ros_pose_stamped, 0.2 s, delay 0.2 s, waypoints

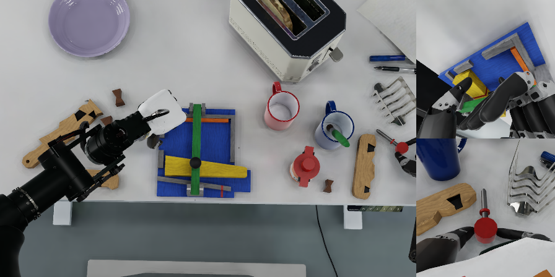R 434 -473 28, 53 59 -61, 75 -66 2, 25, tips -50 108 195, -57 155 213, -54 106 159, -75 108 152, -95 111 146. L 448 63 58, -31 -18 -93, 79 -59 -15, 37, tips 34 107 189, 38 177 197, 42 129 142, 58 138 132, 77 145 123. Camera 166 -37 1260, 22 1 -97, 3 -100 0
right_pose: {position: {x: 0.4344, y: -0.4729, z: 0.0277}, orientation: {x: -0.815, y: -0.372, z: -0.408, w: 0.175}}
right_gripper: {position: 0.0247}
right_thumb: {thumb_x: -0.0499, thumb_y: 0.1080, thumb_z: 0.1952}
right_index: {index_x: -0.0571, index_y: 0.1549, index_z: 0.2128}
right_middle: {middle_x: -0.0545, middle_y: 0.1062, middle_z: 0.1585}
right_ring: {ring_x: -0.0750, ring_y: 0.1076, ring_z: 0.1516}
right_little: {little_x: -0.0955, little_y: 0.1112, little_z: 0.1457}
left_pose: {position: {x: 0.4476, y: 0.0626, z: 0.0576}, orientation: {x: 0.874, y: 0.450, z: -0.185, w: 0.010}}
left_gripper: {position: 0.0366}
left_thumb: {thumb_x: 0.0341, thumb_y: 0.1075, thumb_z: 0.1886}
left_index: {index_x: 0.0382, index_y: 0.1768, index_z: 0.1968}
left_middle: {middle_x: 0.0422, middle_y: 0.1288, middle_z: 0.1418}
left_ring: {ring_x: 0.0576, ring_y: 0.1379, ring_z: 0.1320}
left_little: {little_x: 0.0770, little_y: 0.1454, little_z: 0.1228}

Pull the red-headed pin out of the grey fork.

right_pose: {position: {x: 0.4383, y: -0.4755, z: 0.0225}, orientation: {x: -0.820, y: -0.366, z: -0.407, w: 0.169}}
right_gripper: {position: 0.0000}
right_index: {index_x: -0.0570, index_y: 0.1546, index_z: 0.2128}
left_pose: {position: {x: 0.4474, y: 0.0624, z: 0.0575}, orientation: {x: 0.872, y: 0.452, z: -0.186, w: 0.006}}
left_gripper: {position: 0.0429}
left_thumb: {thumb_x: 0.0342, thumb_y: 0.1082, thumb_z: 0.1885}
left_index: {index_x: 0.0383, index_y: 0.1761, index_z: 0.1968}
